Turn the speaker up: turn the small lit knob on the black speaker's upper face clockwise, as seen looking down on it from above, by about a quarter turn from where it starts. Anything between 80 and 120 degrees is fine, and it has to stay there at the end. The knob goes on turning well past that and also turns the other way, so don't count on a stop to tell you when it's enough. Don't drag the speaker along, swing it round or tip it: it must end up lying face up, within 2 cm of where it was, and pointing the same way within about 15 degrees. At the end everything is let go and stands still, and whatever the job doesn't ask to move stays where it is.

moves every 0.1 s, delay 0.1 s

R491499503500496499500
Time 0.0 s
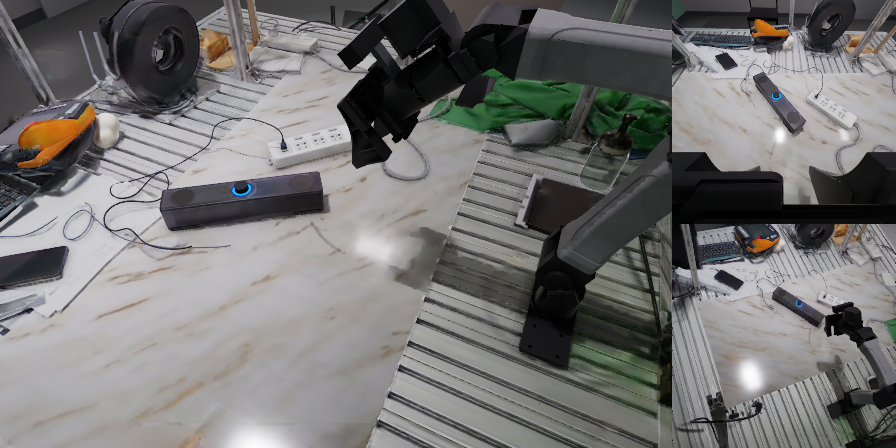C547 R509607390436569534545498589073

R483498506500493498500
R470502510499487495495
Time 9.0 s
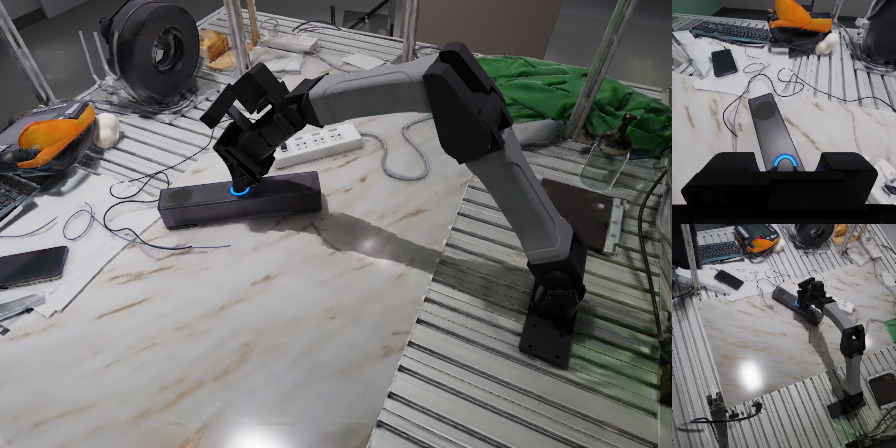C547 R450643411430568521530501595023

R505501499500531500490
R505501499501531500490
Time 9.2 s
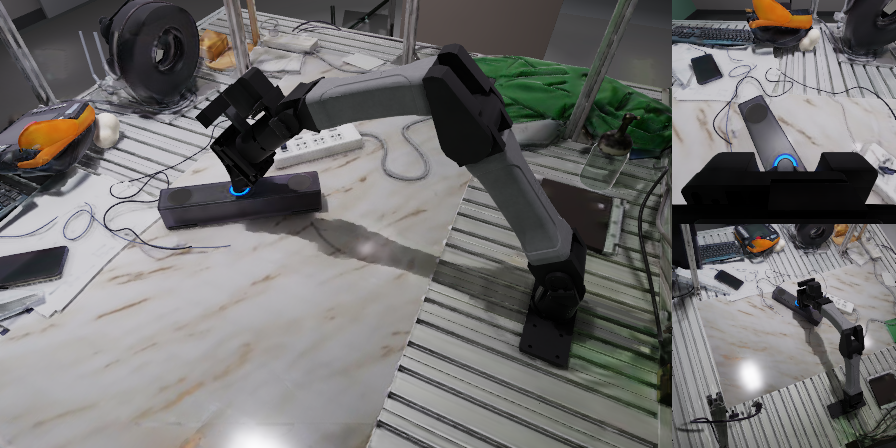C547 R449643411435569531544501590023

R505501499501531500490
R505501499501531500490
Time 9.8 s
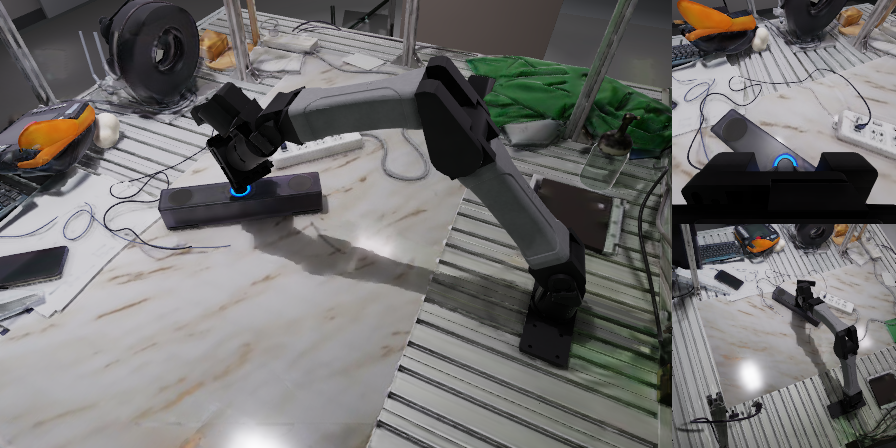C547 R450643410455569557579500562023

R503501502502531500490
R503501502503527501490
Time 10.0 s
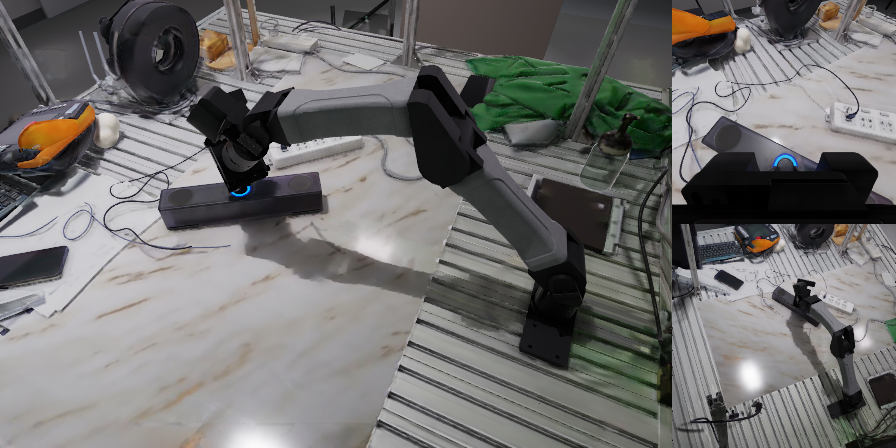C547 R450643410465570562587499549023

R502501502503522501490
R502501503503514501490
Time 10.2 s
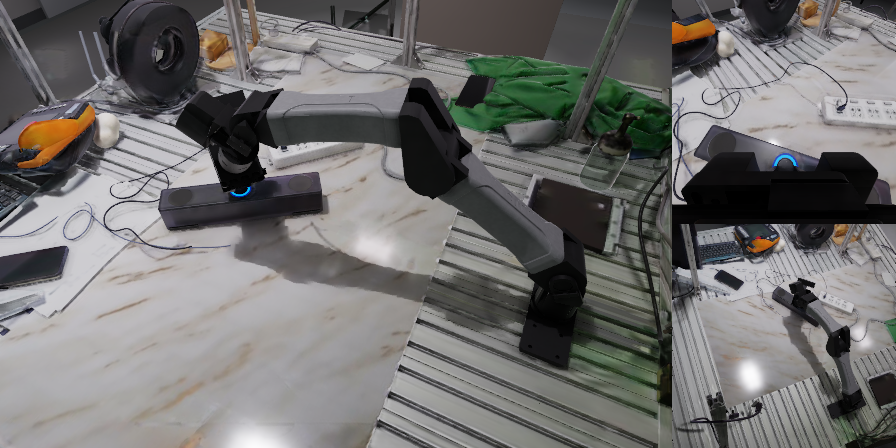C547 R450643410473570566592499538023

R502501503503508501490
R502501502502504500490
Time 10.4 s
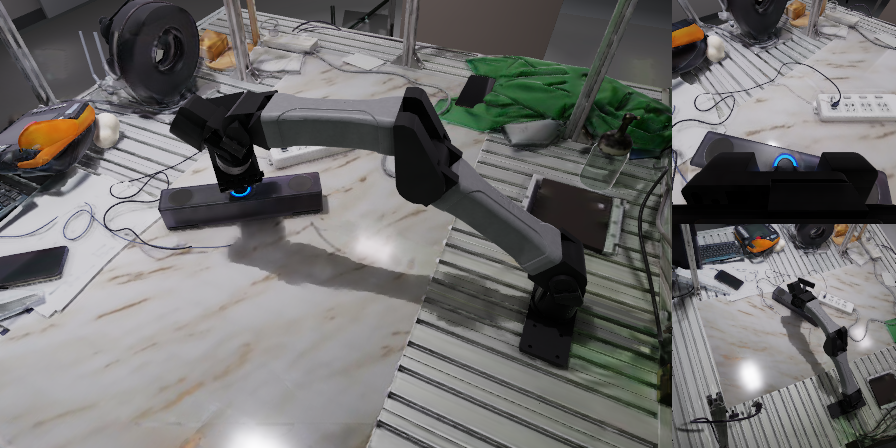C547 R450643410475569568594500534023

R503501502502503499490
R503501502502502499490
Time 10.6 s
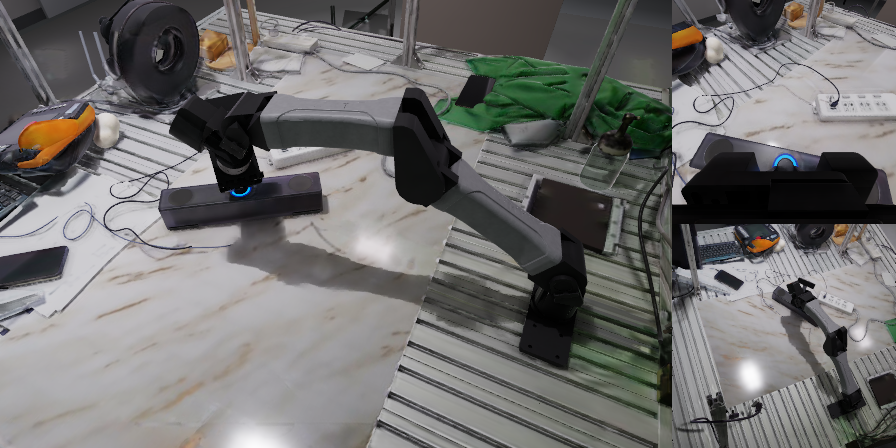C547 R450643410476569569594500534023

R503501501
R503501501
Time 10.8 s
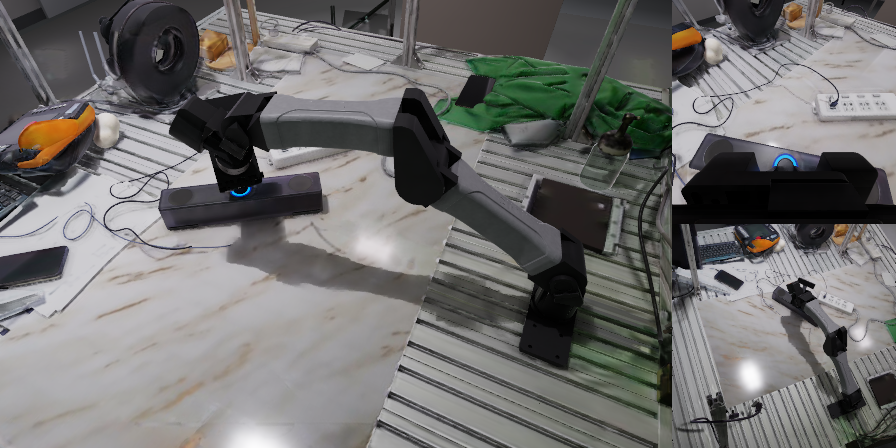C547 R450643410476568569594500533023

R503501501
R503501501
